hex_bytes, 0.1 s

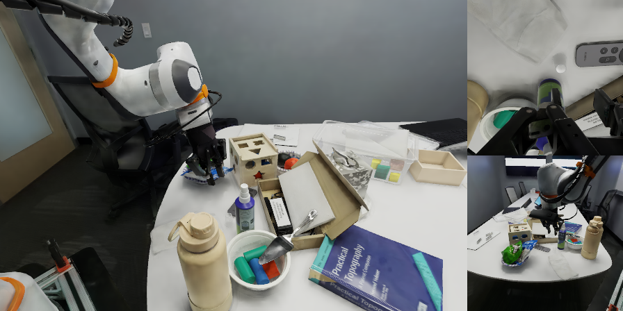R -70 403 539, 21 97 -14, 57 0 82, 41. Camera 565, -3 53 85, 100 5 0

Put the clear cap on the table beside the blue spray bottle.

8027FD7F880080080088F
